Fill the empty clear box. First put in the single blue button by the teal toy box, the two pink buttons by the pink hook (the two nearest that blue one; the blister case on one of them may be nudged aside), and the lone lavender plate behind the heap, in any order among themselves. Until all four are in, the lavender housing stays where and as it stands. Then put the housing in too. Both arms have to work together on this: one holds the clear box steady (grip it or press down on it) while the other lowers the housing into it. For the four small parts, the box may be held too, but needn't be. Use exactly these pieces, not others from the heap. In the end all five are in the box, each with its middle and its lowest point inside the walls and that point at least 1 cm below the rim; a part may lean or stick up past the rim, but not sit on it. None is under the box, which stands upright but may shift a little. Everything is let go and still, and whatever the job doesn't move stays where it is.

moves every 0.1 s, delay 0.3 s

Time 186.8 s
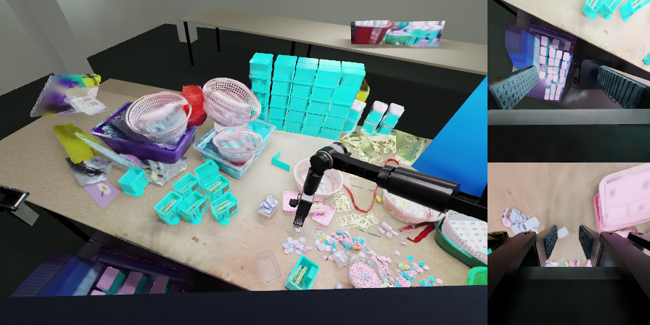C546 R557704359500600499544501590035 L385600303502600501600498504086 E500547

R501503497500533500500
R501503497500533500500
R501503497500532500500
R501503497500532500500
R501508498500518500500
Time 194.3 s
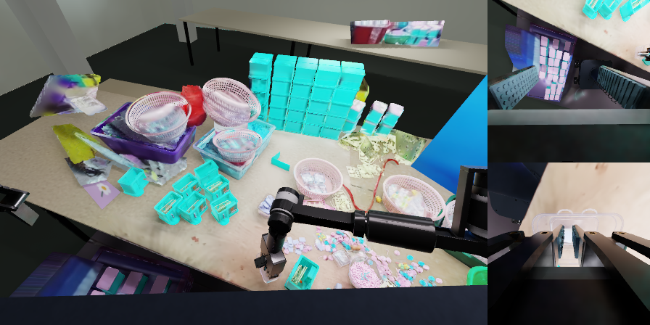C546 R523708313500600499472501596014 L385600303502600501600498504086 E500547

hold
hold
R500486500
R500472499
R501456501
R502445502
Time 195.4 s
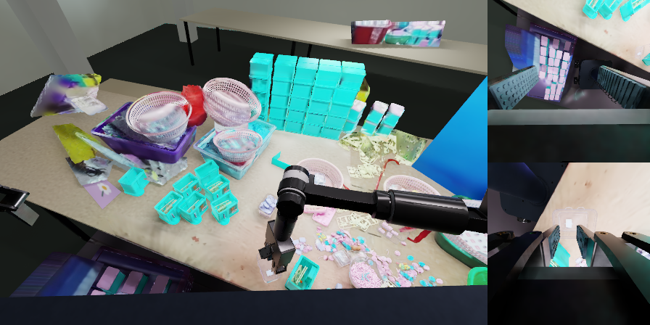C546 R528686313500600499472501596027 L385600303502600501600498504086 E500547

R564500514500504500500
R565501514501505500500
R563502513501505500500
R551520511500504499500
R537538508
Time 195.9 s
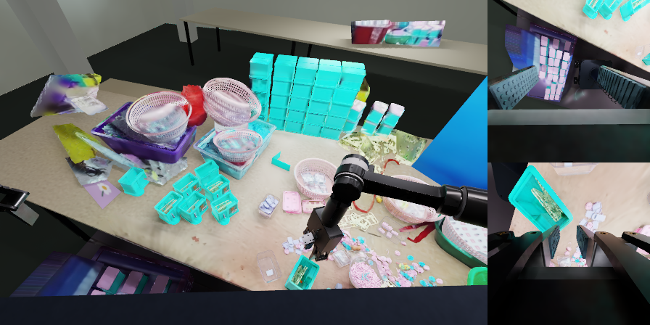C546 R561684322500600499478501598027 L385600303502600501600498504086 E500547

R516538502
R504533499
R500518499
R499504499
hold
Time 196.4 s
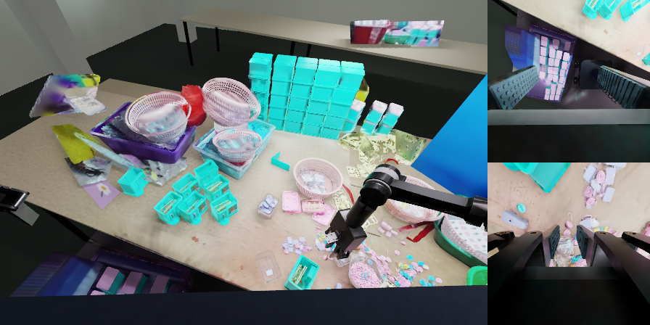C546 R580697326501600500482500598027 L385600303502600501600498504086 E500547

hold
R500512501500508500500
R499525503500516501500
R498523501500510501500
R499517499
R500511499
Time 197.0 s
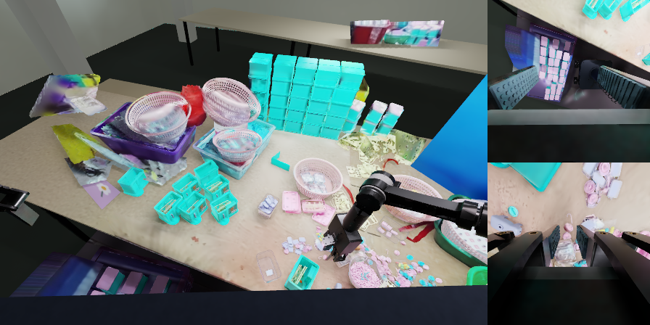C546 R579704327500600500491500600027 L385600303502600501600498504086 E500547

R500506500
R500502500
hold
hold
hold
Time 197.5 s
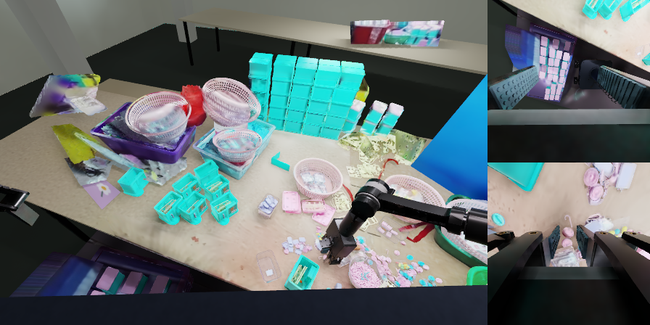C546 R579710327500600500496500600027 L385600303502600501600498504086 E500547

R500502500
R500502500499499499500
R500502500
hold
hold
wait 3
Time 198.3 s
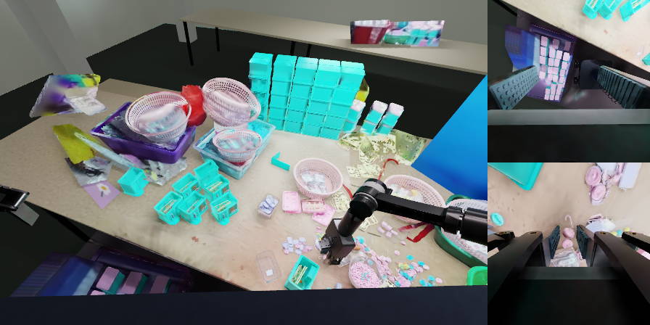C546 R579711326501600499496501600027 L385600303502600501600498504086 E500547

R500500500500500500486
R500499500501501501486
R500500500501501501490
hold
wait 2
R500485500500500500506
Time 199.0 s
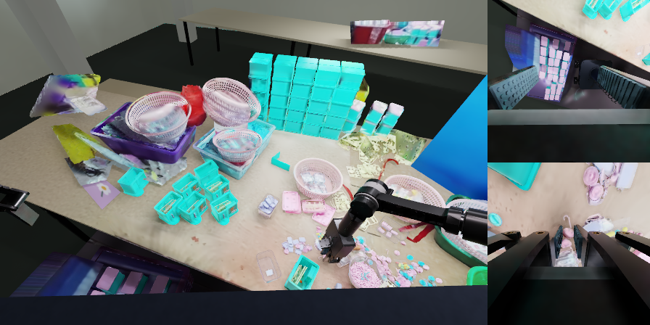C546 R579711327500600500496500600018 L385600303502600501600498504086 E500547

R499470500
R500453501
R500442501
R480451501501497500500
R460465497500494500500
R444482494500492500500
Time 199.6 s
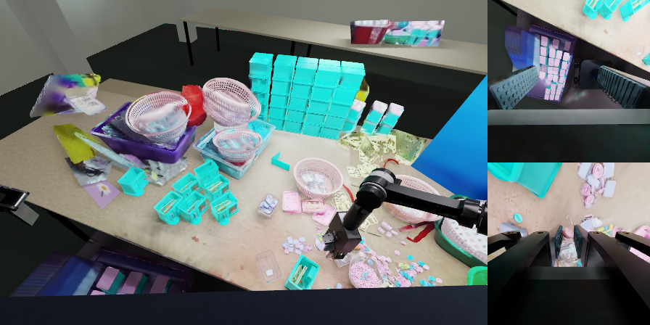C546 R579696326500600499495501600018 L385600303502600501600498504086 E500547

R437496494501491500500
R433499492500490501500
R434499491500491501500
R436504491500491500500
R439509491500491500500
